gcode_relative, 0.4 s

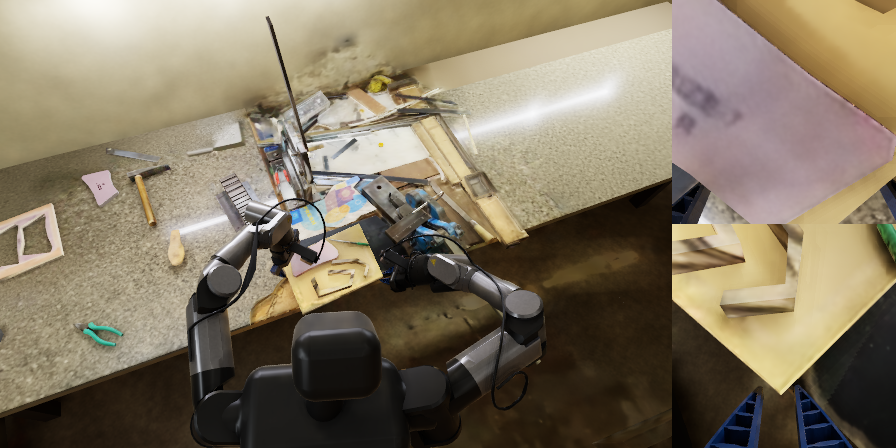R 424 -212 19, 27 55 -79, 90 -44 0, 20. L 500 93 28, -2 -14 -99, -89 45 -5, 100. Camera -106 -23 1255, 52 -3 -86, -7 -100 -1

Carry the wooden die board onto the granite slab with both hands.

T1 G91 G1 X2.4 Y4.1 Z0.7 A0.0 B0.0 C0.0 S19.4
T2 G91 G1 X-2.8 Y-4.5 Z-1.1 A0.0 B0.0 C0.0 S100.6
